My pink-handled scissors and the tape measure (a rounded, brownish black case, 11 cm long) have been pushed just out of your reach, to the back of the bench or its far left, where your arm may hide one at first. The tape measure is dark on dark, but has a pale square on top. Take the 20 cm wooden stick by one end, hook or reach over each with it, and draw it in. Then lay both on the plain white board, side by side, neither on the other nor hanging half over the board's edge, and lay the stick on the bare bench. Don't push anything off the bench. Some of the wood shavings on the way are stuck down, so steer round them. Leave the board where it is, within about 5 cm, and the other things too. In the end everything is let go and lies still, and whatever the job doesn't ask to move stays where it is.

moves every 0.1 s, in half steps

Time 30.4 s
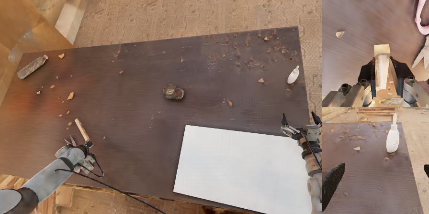C561 R572730336501527596600502498101e563722172 L327744323464579550420501440019e367608235

L501558492
L498534496
L498524502
L498518498498500500528
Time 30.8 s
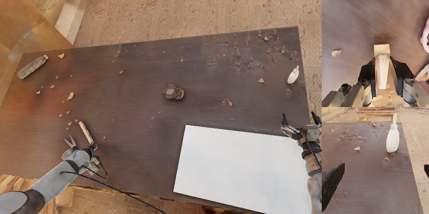C561 R572730336501527596600502498101e563722172 L327751323464579550420501440020e365616234

L500508496498500500528
L498500498500502500523
L500502496500502500507
L498502496
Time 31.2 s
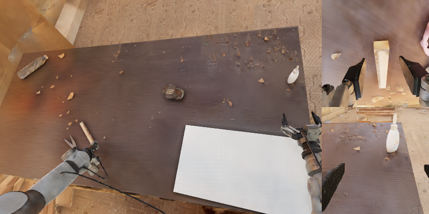C561 R572730336501527596600502498101e563722172 L327752323464579550420501440045e364616234

hold
hold
hold
L495464494
L489426487
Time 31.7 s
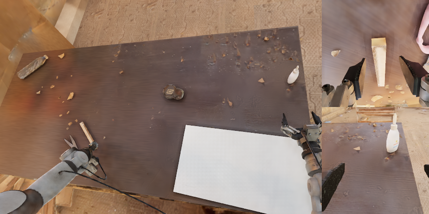C561 R572730336501527596600502498101e563722172 L327747322465579550420502440045e366612235

L470428475496498500540
L462456455494496498540
L456470450494496498540
L469478467496498500526
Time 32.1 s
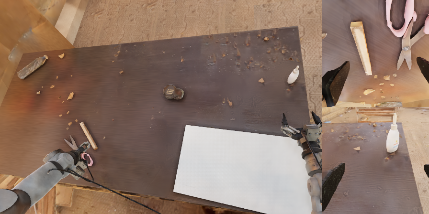C561 R572730336501527596600502498101e563722172 L320738315465581547421501439090e371601235

L470488473498498500515
L474498472496498496506
L470498471496496498500
L474496480
